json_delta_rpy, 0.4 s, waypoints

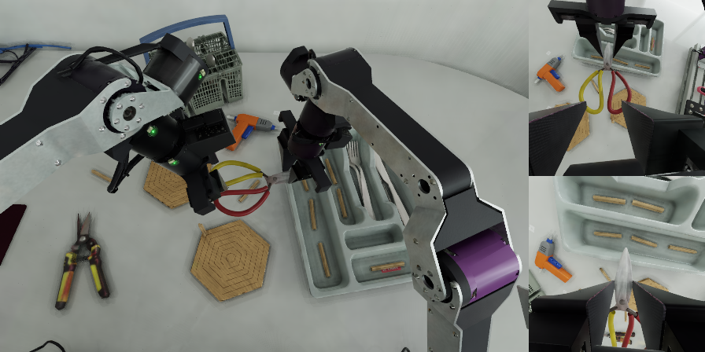R 380 -79 133, -9 22 -97, -92 -38 0, 28. L 335 45 213, 14 -34 -93, -93 -36 -1, 50. Camera 104 -37 634, 48 1 -88, 2 -100 0

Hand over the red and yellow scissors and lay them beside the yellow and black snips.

{"right": {"grip": 0.00}, "left": {"position": {"x": 7.2, "y": -17.6, "z": -54.2}, "rotation": {"roll": 0.0, "pitch": 1.1, "yaw": -1.5}}}
